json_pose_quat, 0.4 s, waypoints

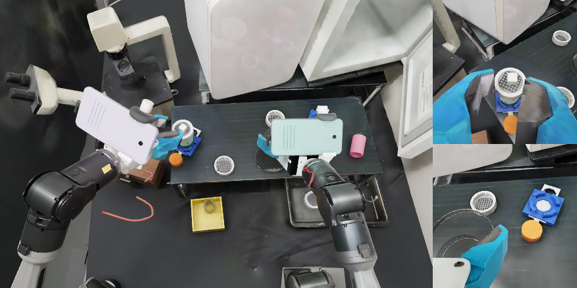R 357 -229 223, 74 4 -67, -1 -100 -6, 98. L 367 56 308, 66 -48 -58, -58 -81 0, 34. Camera 57 -44 910, 40 -2 -92, -5 -100 0
{"right": {"position": [0.357, -0.229, 0.223], "rotation": [0.027, -0.914, 0.016, -0.404], "gripper": 0.098}, "left": {"position": [0.367, 0.056, 0.308], "rotation": [0.141, 0.846, -0.272, 0.436], "gripper": 0.034}}

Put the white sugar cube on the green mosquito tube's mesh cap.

{"right": {"position": [0.339, -0.213, 0.198], "rotation": [0.007, -0.906, -0.005, -0.423], "gripper": 0.093}, "left": {"position": [0.343, 0.098, 0.270], "rotation": [0.139, 0.860, -0.257, 0.419]}}
